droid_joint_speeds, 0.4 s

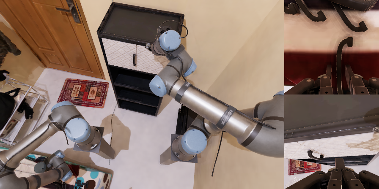R joints -35 -71 -117 -53 69 62, 449 -55 885, 56 16 -81, -14 -95 -29, 0. L joints 48 -185 -106 21 90 -42, -194 651 33, 0 -1 -100, 1 100 -1, 24. Camera -185 -33 1570, 46 2 -89, 9 -100 2

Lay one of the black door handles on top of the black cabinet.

[0.00, 0.00, 0.00, 0.00, 0.00, 0.00, 1.00, 0.00, 0.00, 0.00, 0.00, 0.00, 0.00, 0.75]
